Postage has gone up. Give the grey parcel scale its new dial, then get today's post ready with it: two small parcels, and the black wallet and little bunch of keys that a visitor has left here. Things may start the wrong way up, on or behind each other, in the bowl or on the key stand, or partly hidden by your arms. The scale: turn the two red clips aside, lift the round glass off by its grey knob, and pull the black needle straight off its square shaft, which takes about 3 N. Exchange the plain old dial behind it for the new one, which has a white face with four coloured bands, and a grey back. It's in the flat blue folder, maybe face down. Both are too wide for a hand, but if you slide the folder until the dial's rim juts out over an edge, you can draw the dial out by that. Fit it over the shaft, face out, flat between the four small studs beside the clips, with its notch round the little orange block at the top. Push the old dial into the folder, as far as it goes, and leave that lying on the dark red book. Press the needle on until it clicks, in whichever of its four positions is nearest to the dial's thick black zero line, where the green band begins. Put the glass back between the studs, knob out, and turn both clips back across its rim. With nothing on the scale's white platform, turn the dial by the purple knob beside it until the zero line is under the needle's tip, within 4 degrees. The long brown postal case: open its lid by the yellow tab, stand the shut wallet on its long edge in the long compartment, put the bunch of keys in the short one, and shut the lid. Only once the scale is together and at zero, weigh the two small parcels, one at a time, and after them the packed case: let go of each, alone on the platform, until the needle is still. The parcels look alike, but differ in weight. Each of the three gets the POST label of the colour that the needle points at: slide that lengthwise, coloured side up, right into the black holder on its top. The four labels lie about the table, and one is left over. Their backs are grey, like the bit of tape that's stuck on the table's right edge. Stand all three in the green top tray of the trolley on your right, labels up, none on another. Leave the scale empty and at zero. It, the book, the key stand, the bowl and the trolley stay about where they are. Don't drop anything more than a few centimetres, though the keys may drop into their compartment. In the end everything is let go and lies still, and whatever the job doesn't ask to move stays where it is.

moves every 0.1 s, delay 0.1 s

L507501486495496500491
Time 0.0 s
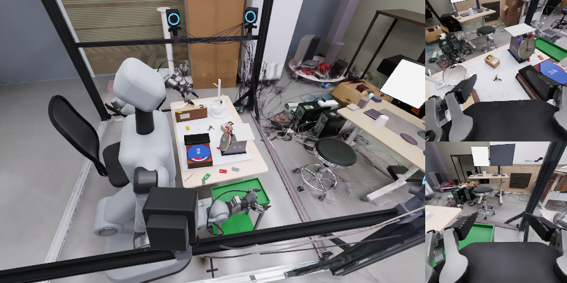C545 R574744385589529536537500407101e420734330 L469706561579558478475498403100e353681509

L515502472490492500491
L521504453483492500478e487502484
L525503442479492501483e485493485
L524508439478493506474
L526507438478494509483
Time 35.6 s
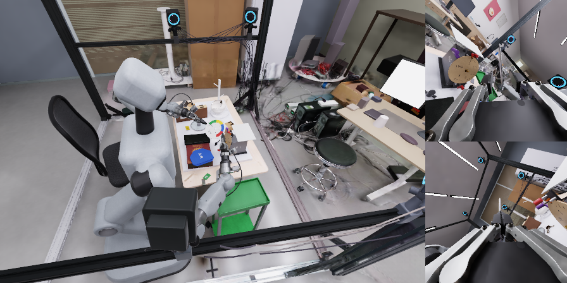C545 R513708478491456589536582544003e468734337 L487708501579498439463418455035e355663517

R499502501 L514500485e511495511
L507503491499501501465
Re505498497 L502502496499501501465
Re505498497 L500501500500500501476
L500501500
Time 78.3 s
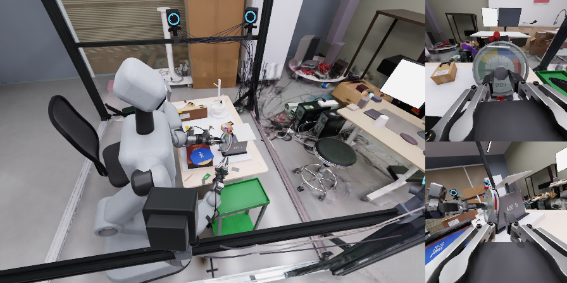C545 R521745461532487594590535474017e458728314 L515740492594528519523491403030e409666541

L508503501
L506501500e497506499
L503500500e496504499
hold
hold
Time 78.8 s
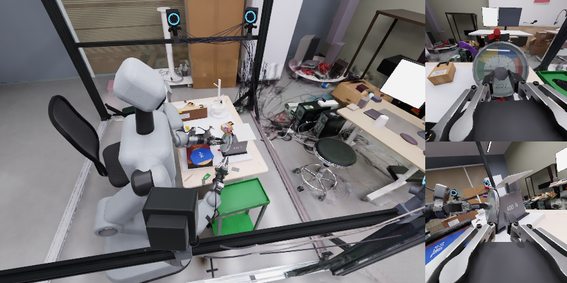C545 R521745461532487594590535474017e458728314 L518741492594528519523491403030e409668540

hold
L501502501
L502503501
L502503501
L501502501
L500502501500500500514
L500502501500500500514
L500501501500500501513
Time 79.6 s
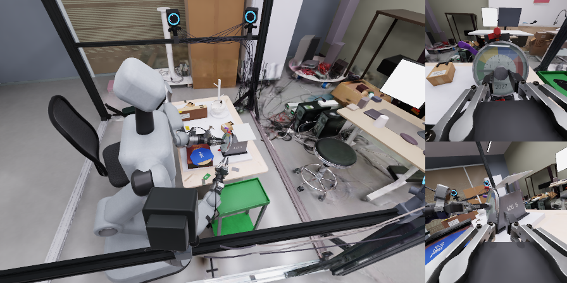C545 R521745461532487594590535474017e458728314 L518741492594527519522491403030e410668540

L499501499500500501505
hold
hold
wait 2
L488495496
L477491494499500501500
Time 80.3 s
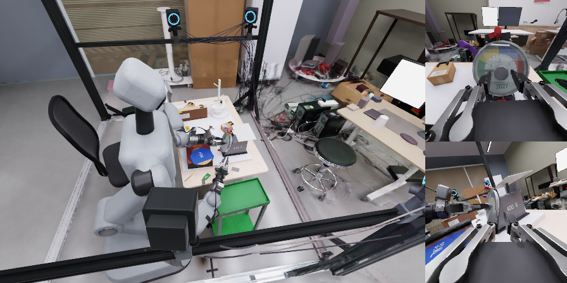C545 R521745461532487594590535474017e458728314 L518741492594528519522492403043e408667540

L474510495490505511493
L478528496482510519493
L490522504480508522488
L500514506480505523491
L507501505481501523487
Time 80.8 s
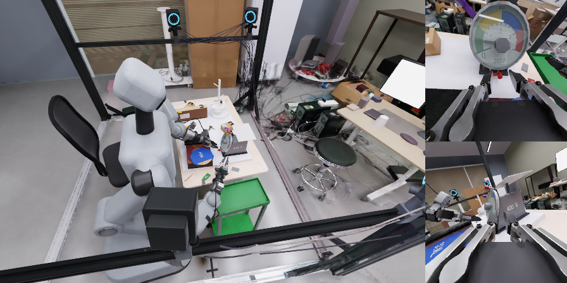C545 R521745461532487594590535474017e458728314 L507752489582558498517472406033e395653540

L506499506483499525491
L506495504486499521494
L505496506489498518500
L503499505492498514500
L504498505494498509500
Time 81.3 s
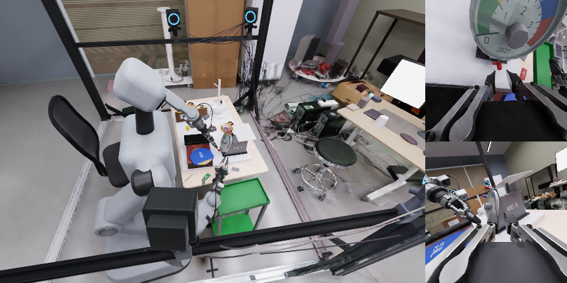C545 R521745461532487594590535474017e458728314 L505754489553582479533457416022e392651539

L502499504497499504500
L503499503
L502499501
L502499501
L502499501
L502500501
hold
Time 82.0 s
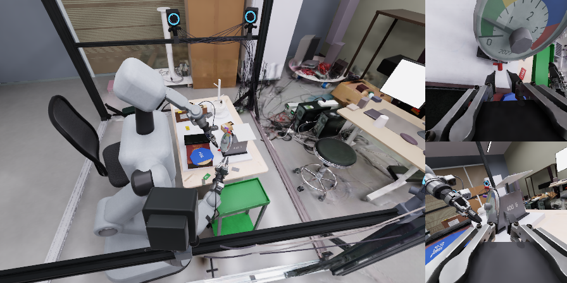C545 R521745461532487594590535474017e458728314 L506754490547585475537456418022e394652540

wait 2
L505508498490499503500
L509516495480499505500
L509520502482498505500
L506519504486498505500
L500500500500500500500
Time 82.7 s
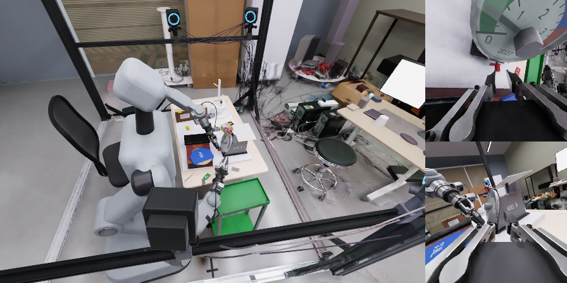C545 R521745461532487594590535474017e458728314 L508756486543580458538441429022e398654540

L500500500500500500500
L496495489495502500500
L501502497497500501500
L498503502
hold
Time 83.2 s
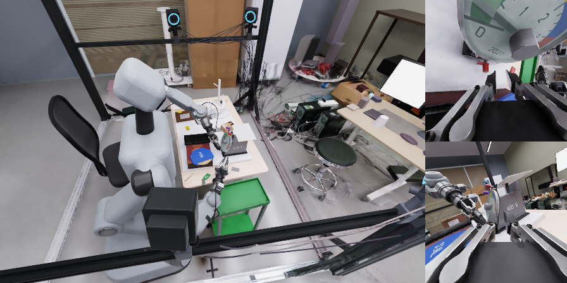C545 R521745461532487594590535474017e458728314 L509756484543578454538439431021e399655541

hold
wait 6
L496493504
L492486509502501500500
L495490515512503499500
L499497515520505499500
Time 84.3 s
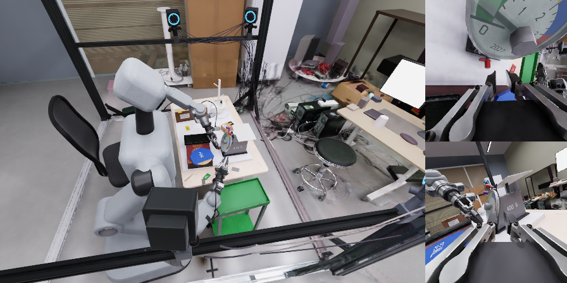C545 R521745461532487594590535474017e458728314 L507754487541580457538442428021e397654540

L501499509521506500500
L502499507521506500500
L502499505518505499500
L502498502514505499500
L502499501507503499500
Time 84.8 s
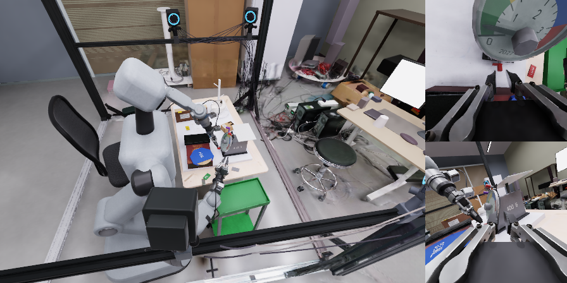C545 R521745461532487594590535474017e458728314 L506756493538591485531472409021e400655541

L502498499
L501499501
hold
L501499502
L501499502
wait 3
L503506500
L506512500
L505516498499500501505
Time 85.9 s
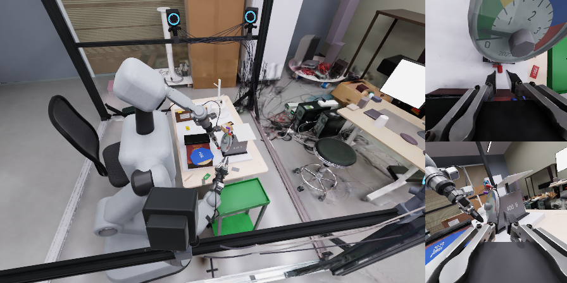C545 R521745461532487594590535474017e458728314 L507756493539591488529475408021e402656541

L504516498499500501505
L503511499500500501477
L500505500500500501475
L499502500500500500484
L499501500500500500487
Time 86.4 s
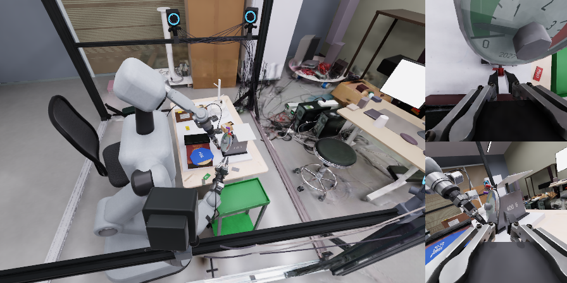C545 R521745461532487594590535474017e458728314 L509760492538591487529475408014e406658541

L499501500500500500487
L499501500500500500487
L499502500508504502490
L499502500516507504490
L499502499523511505490
L499502499527513506490
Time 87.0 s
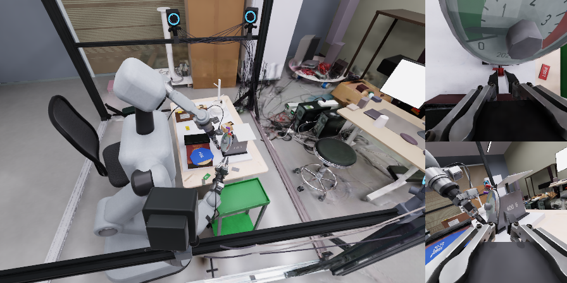C545 R521745461532487594590535474017e458728314 L509761492535594499524490403014e412660541

L499502499529514506490
L499502499529514506490
L499502499525513505490
L499502499522511505490
L499502499517508504490
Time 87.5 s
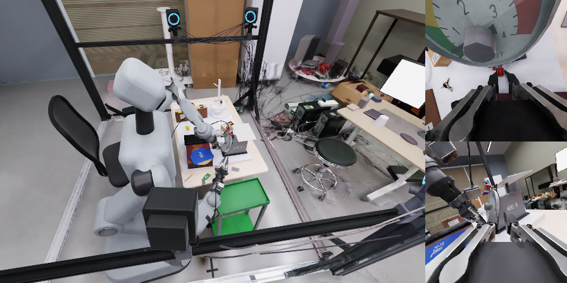C545 R521745461532487594590535474017e458728314 L509760493530588537500538408014e437669538

L499502499513506503490e555466485
L499502500507504502514
L499502501503502502513
L499501501500500501511
hold
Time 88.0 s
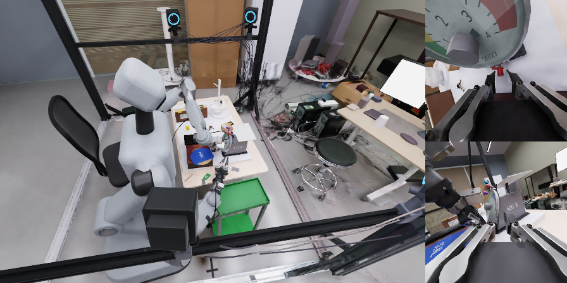C545 R521745461532487594590535474017e458728314 L509761492530583547492551415024e452663533

hold
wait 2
L500501500492496499500
L500501499484493497500
L501497502477489494500
L501497500473487494500e440484518
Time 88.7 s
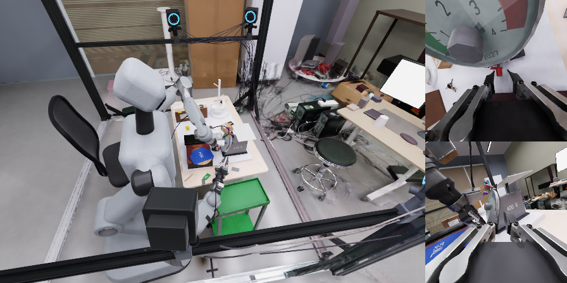C545 R521745461532487594590535474017e458728314 L508762492529589535499537407025e443660537

L502496503473485494500e438487513
L503497504473485494500
L501499505475486494500
L500500505478488495500
L500500504484491497500
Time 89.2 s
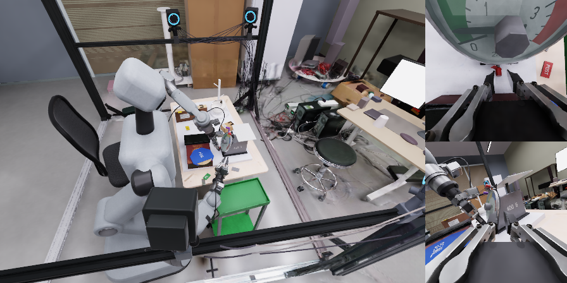C545 R521745461532487594590535474017e458728314 L509761491535594500521492403025e416655542

L500501505489493498500
L500501503494496499474
L499501504498498500474
L500500501500500500484
L500500501500500500487
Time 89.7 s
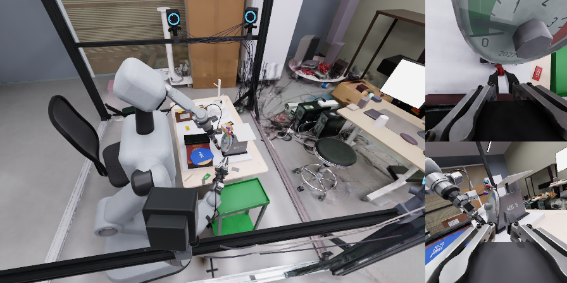C545 R521745461532487594590535474017e458728314 L509761492538591486530474408014e408654542

L500500501500500500487
L500500501500500500487
L500500501508504502490
L500500501517507504490
L501500499524511505490
L501500499527513505490
L501500499528515505490
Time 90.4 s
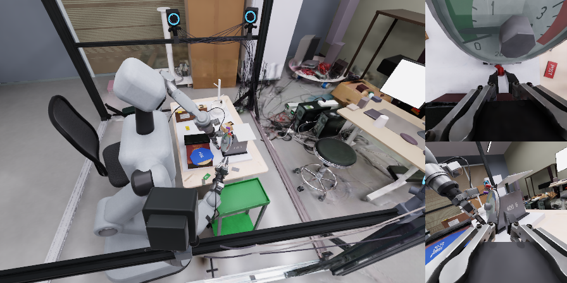C545 R521745461532487594590535474017e458728314 L509761492532594507520500402014e420656542

L501500499528515505490e560515489
L501500498526513505490e558514485
L501500497523511504490
L501501497517508503490
L501501498512506503490
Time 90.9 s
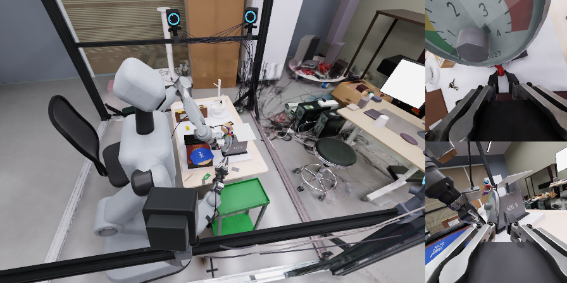C545 R521745461532487594590535474017e458728314 L508761493530586542497545411014e446661536

L501501498505503502514e522491491
L501501498501502500513e513489495
L501500498500501500511
hold
hold
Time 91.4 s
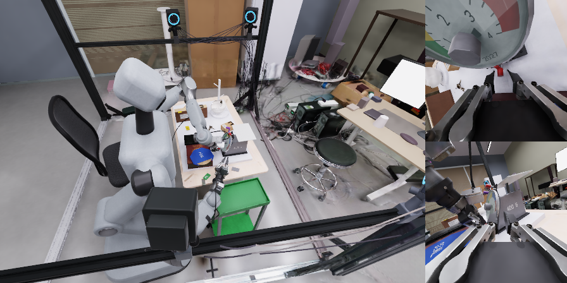C545 R521745461532487594590535474017e458728314 L509761493530583547492551414025e454660533

hold
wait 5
L497489495
L494478490
L499460487498506500500
L503448491498511501500
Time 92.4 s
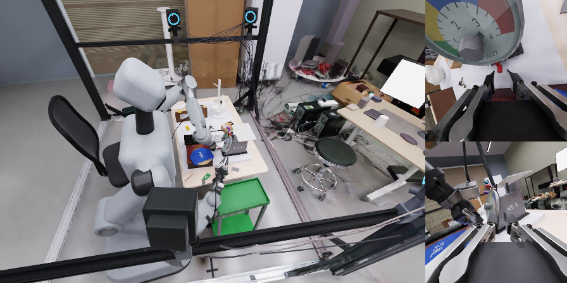C545 R521745461532487594590535474017e458728314 L507757491529583547493551414025e455657532

L510442495501511499500e487456504
L517441495505512497500e497453497
L523444498510513496500
L527447500513513495500
L527460500516511494500e528442467
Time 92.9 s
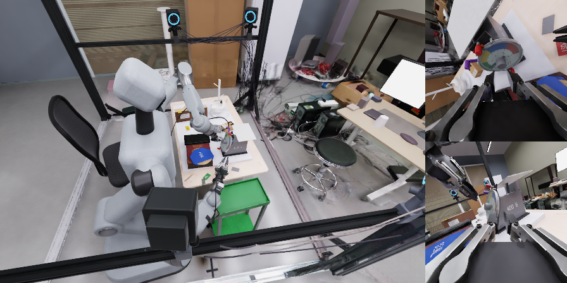C545 R521745461532487594590535474017e458728314 L513728488540579546474558423025e454635531

L526470501518509493500e538439453
L517485502516505494500
L510495503513502494500
L504501502507501497500e522479466
L502500502503501500500e507489486
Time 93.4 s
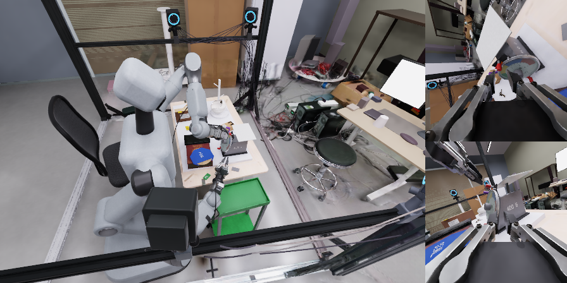C545 R521745461532487594590535474017e458728314 L522719487552562558474576441025e469614512

L502499501
hold
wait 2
L504504504
L506507507
L506509510500498500500e505490486
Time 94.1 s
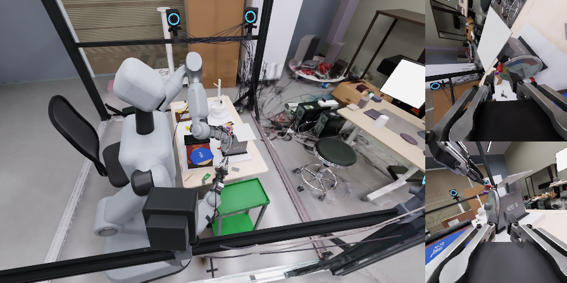C545 R521745461532487594590535474017e458728314 L523719488553561559474578443025e471611508

L506510510e507484479
L509505511
L508505511501499500500
L504504506501499500474e504493488
L501502503500499500474e504493488
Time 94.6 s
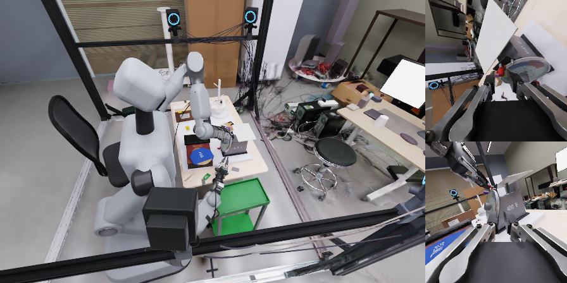C545 R521745461532487594590535474017e458728314 L526723492552561560475578443021e473608504

L501499501501500500484
L501499501500500500487
L501499501500500500487
L501499501500500500487
L500499501492496498490
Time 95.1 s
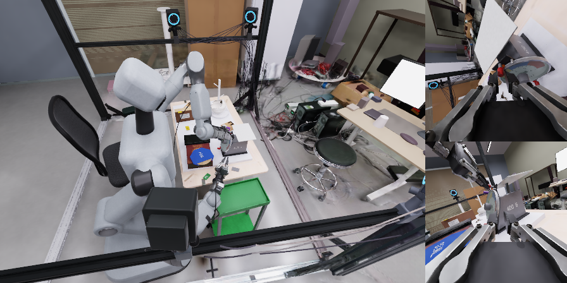C545 R521745461532487594590535474017e458728314 L526724492551561560474578443014e472606502

L500500500483491496490
L500500500475487494490
L500500500471486493490e446503546
L500500499469485493490e439511548
L500500499469485493490
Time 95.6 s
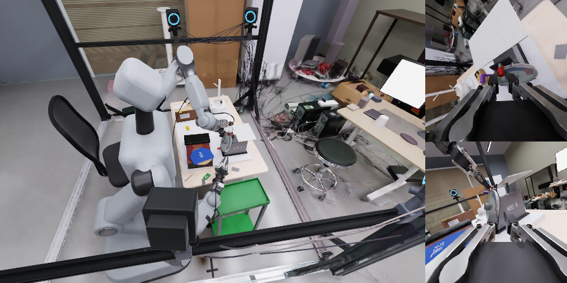C545 R521745461532487594590535474017e458728314 L526724492548575546490557418014e458606516

L500500499469485493490
L500500499469485493490
L499500500469485493490e436547533
L499500500469485493490e437553527
L499500500472487494490
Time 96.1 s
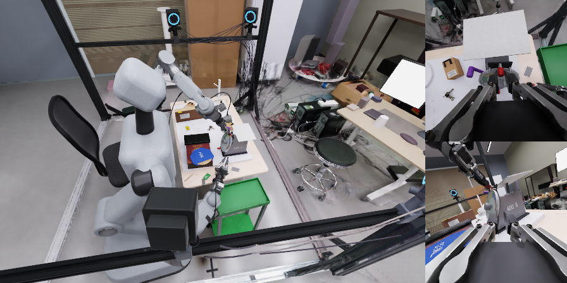C545 R521745461532487594590535474017e458728314 L527724491551586510521499402014e425623536

L499500500475488495490
L499500500481491497490
L499500501486493498490
L499500501493496499514
L499500501498499499513
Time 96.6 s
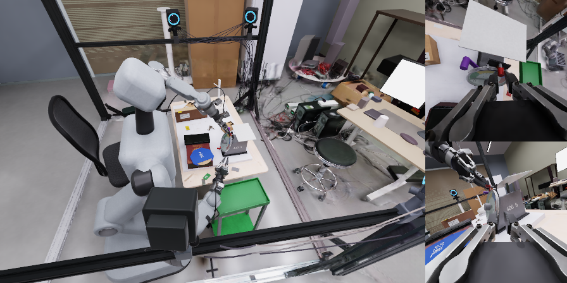C545 R521745461532487594590535474017e458728314 L527724491556582489535465413014e406640541

L500500501500500500511
hold
hold
hold
hold
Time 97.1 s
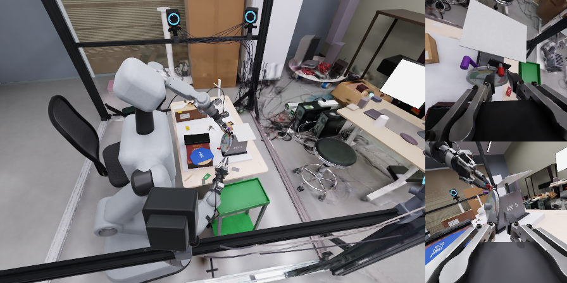C545 R521745461532487594590535474017e458728314 L526724491557582489535464414025e404642541

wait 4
L493489503500499499500
L486478505499499499500
L489478511495496494500
L495484519493492491500
L493490523492490491500
L494489522492491490500
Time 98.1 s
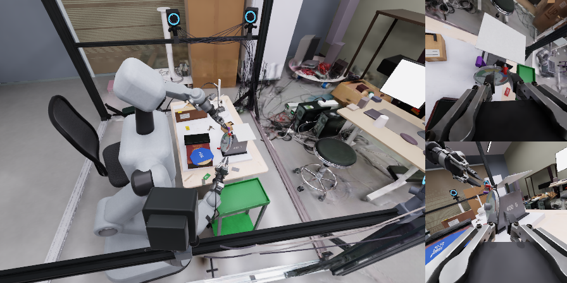C545 R521745461532487594590535474017e458728314 L522717497562578488538457418026e390657538

L493501526491489490500e458537475
L492514529490488490500e458524472
L490522524493491494500
L491520517495494496500
L496510507498497498500
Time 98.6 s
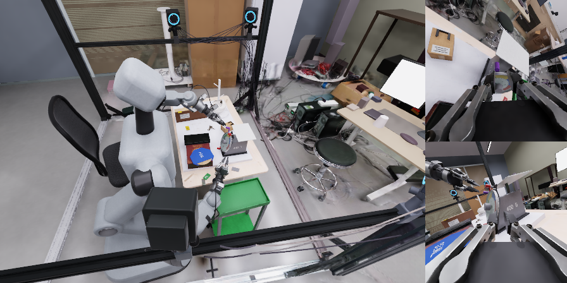C545 R521745461532487594590535474017e458728314 L519720510576564490542439432026e371675526

L497506503e497495500
Le500493503
hold
hold
hold
